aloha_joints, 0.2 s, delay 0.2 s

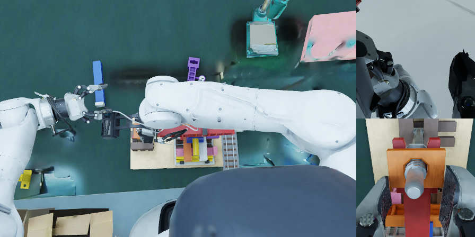R joints 6 -91 -17 -75 0 -10 59, 375 135 186, 0 29 -96, 100 -4 -2, 42. L joints 45 -45 -40 -52 -72 38 -73, 468 231 210, 21 -96 -17, 88 11 46, 62. Camera 170 52 1050, 26 -2 -97, -7 -100 0
[0.790, -0.780, -0.702, -0.916, -1.258, 0.659, -1.270, 0.52, 0.113, -1.588, -0.304, -1.311, 0.000, -0.181, 1.030, 0.35]

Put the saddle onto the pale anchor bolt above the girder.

[0.790, -0.780, -0.702, -0.916, -1.258, 0.659, -1.270, 0.52, 0.102, -1.589, -0.316, -1.314, -0.018, -0.172, 1.013, 0.30]
